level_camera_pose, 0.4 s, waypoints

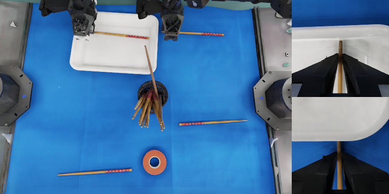R 98 653 395, 0 100 0, 5 0 100, 4. L -188 646 389, -1 100 -2, 11 2 99, 3. Camera 665, 2 98 21, 100 -2 0
R525663349500600500505500600004 L453662347499600498511502599003

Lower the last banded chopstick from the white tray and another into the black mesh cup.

R529636343484598512509490599000 L455629340515598512547482587000
